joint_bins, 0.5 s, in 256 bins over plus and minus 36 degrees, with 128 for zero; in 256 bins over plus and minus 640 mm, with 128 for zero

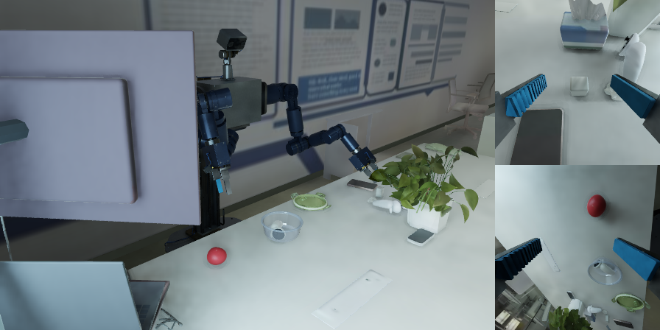R joints 166 -123 109 98 -57 -136 -100, 506 -407 272, 36 -2 -93, -87 36 -35, 92. L joints -95 -79 105 -114 9 74 -27, 625 496 95, 71 11 -69, 15 -99 -1, 82. Torso joints 556. Base. Camera 1384 -1156 783, -67 66 -34, 70 71 0

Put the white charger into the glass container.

128 128 128 128 128 128 128 254 130 123 128 148 136 109 123 167 128 128 128 128
